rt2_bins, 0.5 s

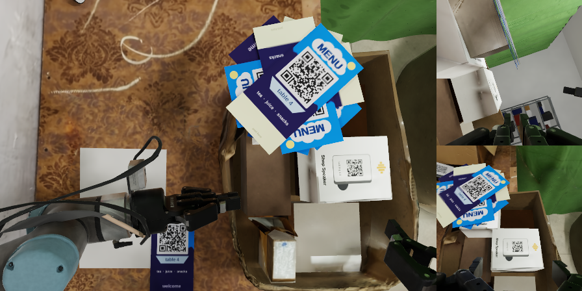R 379 -282 429, 49 1 -87, -3 -100 -2, 88. L 401 -44 280, 11 -99 -8, -32 -12 94, 14. Camera 444 1 859, 9 -4 -99, 0 -100 4

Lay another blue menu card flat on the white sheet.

0 128 128 128 128 128 128 0 164 109 143 112 171 181 200
